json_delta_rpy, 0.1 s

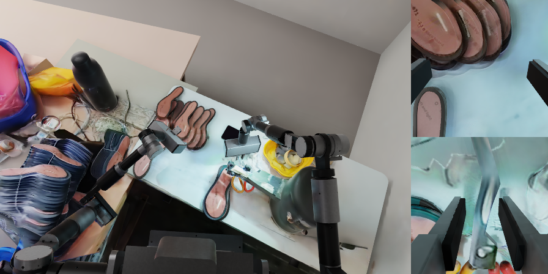R 526 -183 51, -10 -4 -99, 23 -97 2, 22. L 562 100 160, 35 -31 -88, -67 -74 0, 64. Camera 67 -25 1356, 39 1 -92, 6 -100 2

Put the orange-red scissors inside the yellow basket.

{"right": {"position": {"x": 3.7, "y": -3.0, "z": 5.5}, "rotation": {"roll": 0.0, "pitch": -2.0, "yaw": -6.6}, "grip": 0.00}}
